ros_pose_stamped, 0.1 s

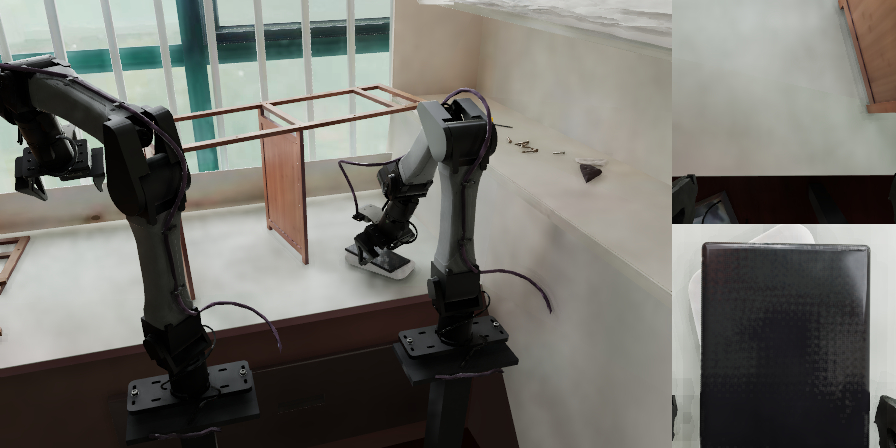R 332 -203 33, 35 20 -91, 47 -88 -1, 90. L 271 405 303, 44 -5 -90, 2 -100 6, 90. Camera -728 187 728, 85 -23 -48, -26 -96 0
right_pose: {position: {x: 0.3323, y: -0.2027, z: 0.0328}, orientation: {x: -0.949, y: -0.236, z: -0.200, w: 0.055}}
right_gripper: {position: 0.0896}
left_pose: {position: {x: 0.2709, y: 0.4050, z: 0.3031}, orientation: {x: 0.974, y: 0.016, z: 0.225, w: 0.028}}
left_gripper: {position: 0.0896}

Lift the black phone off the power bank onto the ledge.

right_pose: {position: {x: 0.3326, y: -0.2043, z: 0.0324}, orientation: {x: -0.950, y: -0.232, z: -0.200, w: 0.050}}
right_gripper: {position: 0.0856}
